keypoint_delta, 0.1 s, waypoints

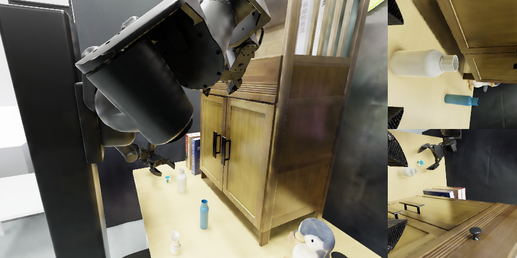R 85 49 671, -12 59 80, 98 -6 19, 72. L -147 551 1018, 76 27 -60, -62 0 -79, 104. Camera 644, 0 27 96, 100 0 0

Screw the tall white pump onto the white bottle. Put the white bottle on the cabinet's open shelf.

R500510499489500494497504500 L507507494506497504498498499
